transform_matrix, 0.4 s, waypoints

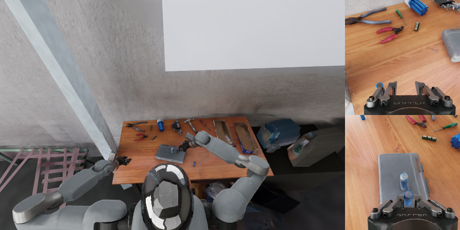R 523 -76 104, 22 53 -82, 92 -39 0, 18. L 466 305 102, 59 -29 -75, -43 -90 2, 37. Camera -115 -11 1256, 66 -3 -75, -5 -100 -1
right matrix: 0.319 0.921 0.222 0.523 0.755 -0.389 0.528 -0.076 0.573 -0.001 -0.820 0.104; gripper: 0.018
left matrix: 0.686 -0.430 0.587 0.466 -0.315 -0.903 -0.293 0.305 0.656 0.015 -0.754 0.102; gripper: 0.037

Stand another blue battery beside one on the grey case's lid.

right matrix: 0.315 0.923 0.220 0.525 0.755 -0.384 0.531 -0.065 0.575 -0.001 -0.818 0.096; gripper: 0.000
left matrix: 0.751 -0.401 0.525 0.474 -0.328 -0.916 -0.231 0.366 0.574 0.001 -0.819 0.095; gripper: 0.043
